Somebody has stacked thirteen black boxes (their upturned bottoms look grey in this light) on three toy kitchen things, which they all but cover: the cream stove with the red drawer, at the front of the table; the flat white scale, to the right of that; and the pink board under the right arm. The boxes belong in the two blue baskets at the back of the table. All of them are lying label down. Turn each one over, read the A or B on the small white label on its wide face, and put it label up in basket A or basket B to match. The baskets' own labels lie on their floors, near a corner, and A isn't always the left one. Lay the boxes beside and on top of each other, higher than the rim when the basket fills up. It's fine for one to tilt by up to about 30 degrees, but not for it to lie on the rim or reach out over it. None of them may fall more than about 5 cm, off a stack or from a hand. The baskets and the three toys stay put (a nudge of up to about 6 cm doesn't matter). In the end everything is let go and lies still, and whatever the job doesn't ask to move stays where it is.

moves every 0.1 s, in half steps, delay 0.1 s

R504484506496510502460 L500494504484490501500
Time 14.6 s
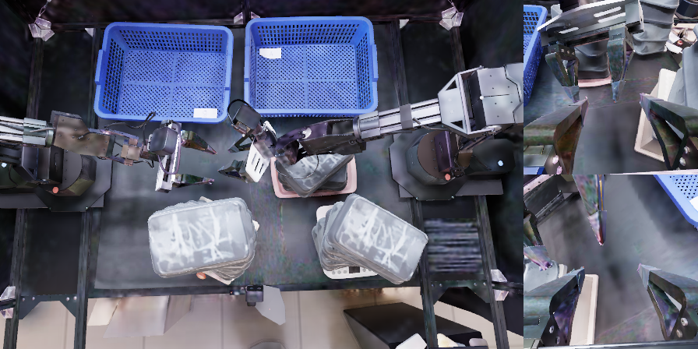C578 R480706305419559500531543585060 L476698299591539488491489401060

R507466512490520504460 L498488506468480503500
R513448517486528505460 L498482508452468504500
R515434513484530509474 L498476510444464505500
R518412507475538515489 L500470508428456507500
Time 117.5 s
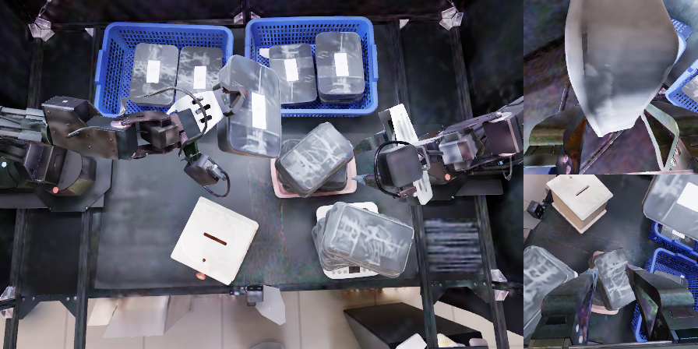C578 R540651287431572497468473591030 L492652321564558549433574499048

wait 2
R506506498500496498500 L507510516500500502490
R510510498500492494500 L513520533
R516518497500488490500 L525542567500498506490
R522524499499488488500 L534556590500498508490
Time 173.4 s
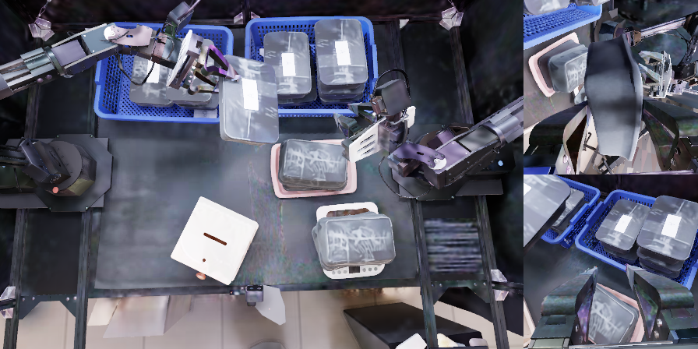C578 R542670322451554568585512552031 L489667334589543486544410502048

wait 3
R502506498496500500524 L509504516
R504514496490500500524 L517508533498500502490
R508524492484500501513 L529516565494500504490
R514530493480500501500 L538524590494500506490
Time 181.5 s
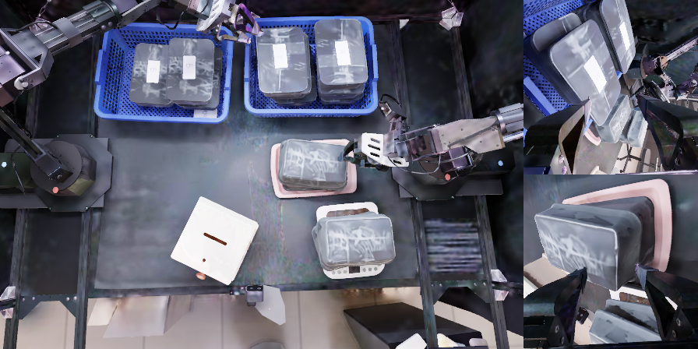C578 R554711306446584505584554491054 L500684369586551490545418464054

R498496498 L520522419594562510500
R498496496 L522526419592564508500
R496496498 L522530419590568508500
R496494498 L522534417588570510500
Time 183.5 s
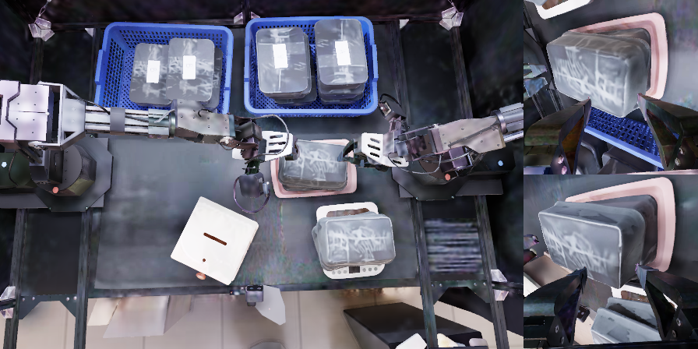C578 R553710305446584505584554492054 L519709308555583495417556508053

L500514492
L500514492
L500510492
L500508494
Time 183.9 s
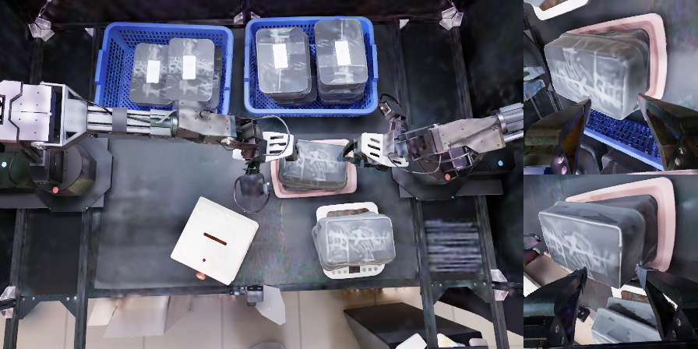C578 R553710305446584505583554492054 L519710308555584494417555509053

L500502496
hold
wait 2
R496506500 L502508500
R492512500 L504516500
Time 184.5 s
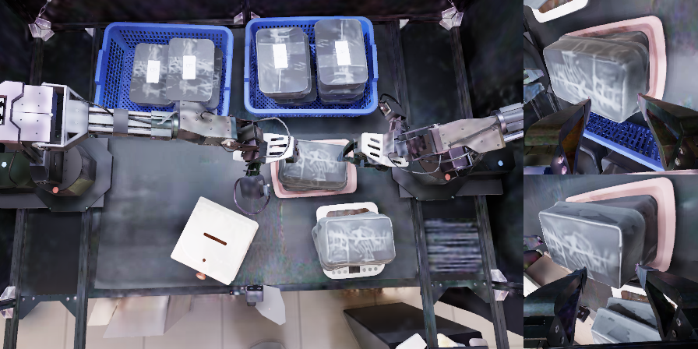C578 R553710305446584505583555492054 L519711307554584494417555509053

R490520500500504500500 L506520504500502500500
R492526500 L506522502
R494524500 L508516504
R496524500 L508512506500502500500
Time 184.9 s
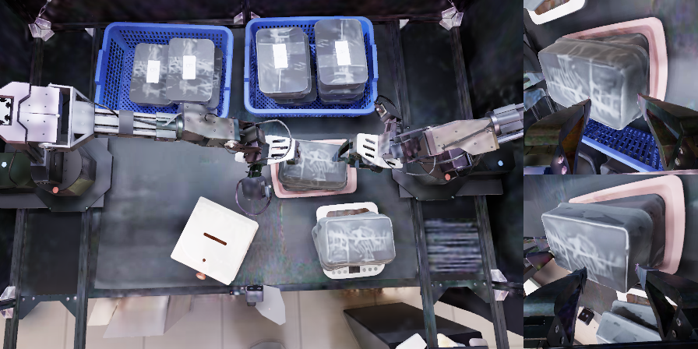C578 R550711305444583506582556490054 L520714307554584493417555510053

R494518500 L512504503
R494516504 L516498505
R492504504500502500500 L516492505500500496500
R488496503 L520482503500500494500
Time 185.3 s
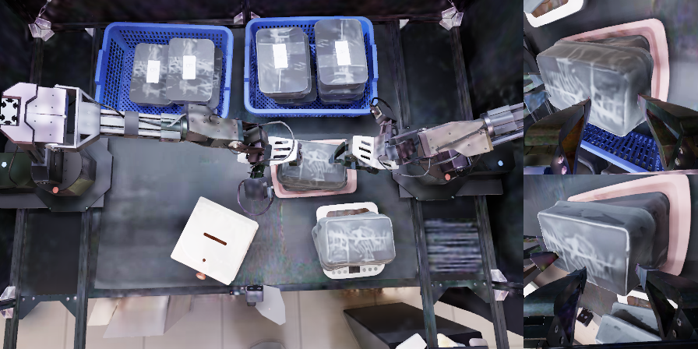C578 R549712305445583505583556491055 L521715306553584492416554510054

R482490501500502504500 L526474501500500490500
R478484501500500508500 L532466499501500486500
R476480501500500510500 L532464501501500484500
R474478501500500510500 L534460500501500484500
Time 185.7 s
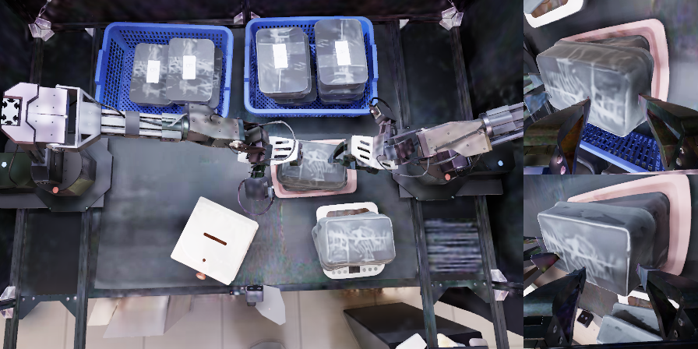C578 R549712305445584505583555491057 L521715306553585492416553510055

R476478501500500510500 L536460500501500484500
R476478501500500510500 L534460500501500484500
R476478501500500510500 L532462499501500484500
R476478499500500510500 L534460502501500484500
R476478499500500510500 L534460500501500484500
R476480501500500510500 L534462500501500484500
R476478501500500510500 L534462500501500484500
R476480501500500510500 L534462502501500484500
R478478501500500510500 L532462501501500484500
R484478499500498510500 L526460499501500484500
R490470500500500510500 L520454501501500484500
R492462500500500510500 L516446501501500484500
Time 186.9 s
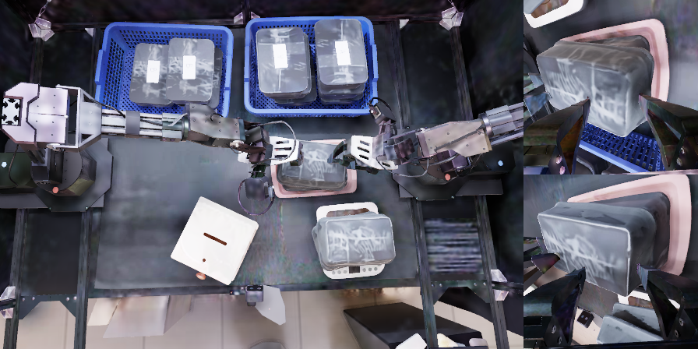C578 R549712305445584506583555490057 L521715306553585492416553510056

R490450498500498510500 L512432501501498486500
R488444495500498508500 L508424498503500486500
R482432491500496508500 L504412492503498488500
R478426489500494506500 L500406490500496490500
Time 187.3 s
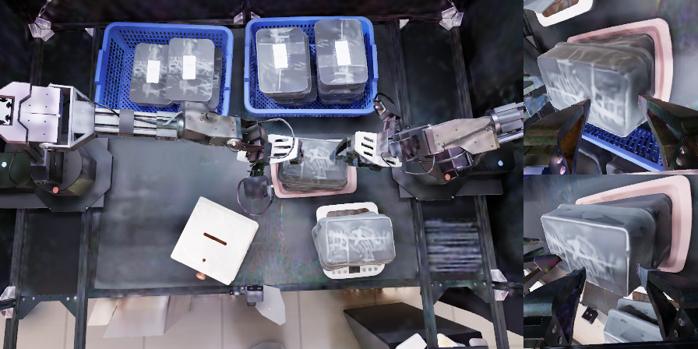C578 R549706305444583506582556490057 L521710306555583493417555510055

R465420480500490506500 L489402481500492492500
R455418476500488506500 L479398473500488490500
R443428469498484504500 L470408465502486490500
R437436465498482506500 L460418464502484490500
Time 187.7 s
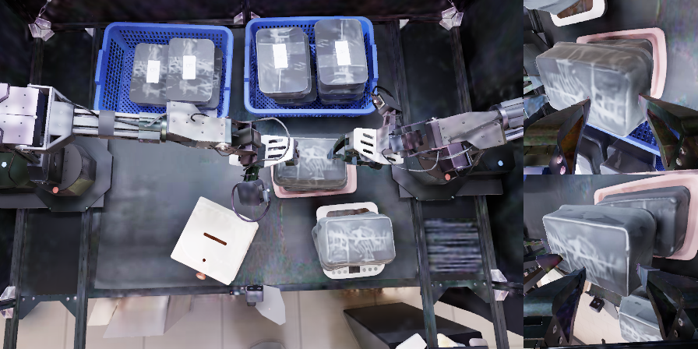C578 R544695303444583504583556495057 L517698302554584495416555504055

R447450472498486508500 L469438475502488490500
R445458472498486508500 L467450479502486490500
R435462467498482506500 L457460478502482492500
R443466471498486506500 L465466484504486494500
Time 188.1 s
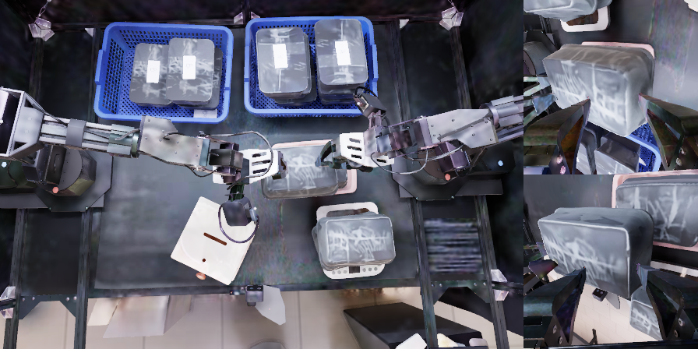C578 R536689298445583498583555504057 L509690293556583500417556496055

R439468469498486508500 L461472482504484496500
R432470463498482508500 L455478480504478496500
R439472467496486508500 L467480484504484494500
R435474465496484508500 L465484482506484496500
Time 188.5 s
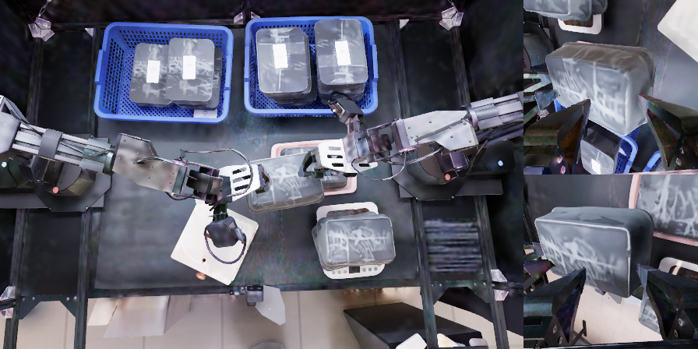C578 R527687293446584493583555513057 L501687285556583505418556487055

R428474459496482508500 L457488482506480496500
R437476465496486510500 L464486488506484496500
R436476463496484510500 L466488488506482496500
R428478457496482508500 L460494488506476496500
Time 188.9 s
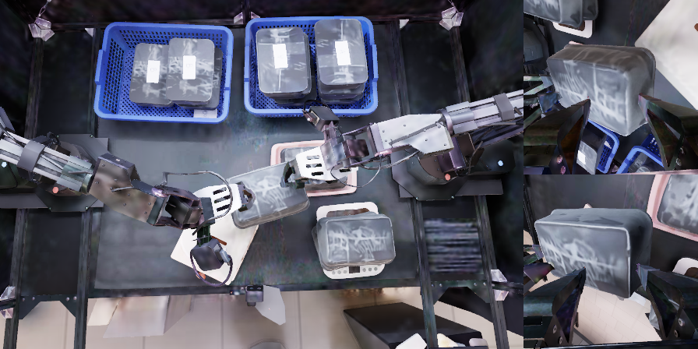C578 R518687288447584487581554521057 L492686278555583511419556479055

R438476463496486508500 L470492495506482496500
R438478459496484510500 L470494493508482496500
R430480455496480510500 L464498490508478496500
R442478459494484510500 L474498499508482496500
